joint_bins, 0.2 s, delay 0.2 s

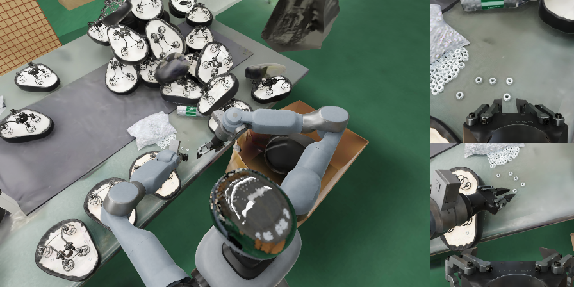R joints 24 16 -57 117 160 -34 58, 437 -214 204, 26 30 -92, -12 -93 -34, 102. L joints 154 90 -84 -62 -109 20 -6, 603 -187 24, 35 -47 -81, -80 -59 0, 24. Camera -49 150 1228, 42 -36 -84, -65 -76 0

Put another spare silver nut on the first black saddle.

128 128 128 128 128 128 128 255 132 128 124 132 134 131 129 60
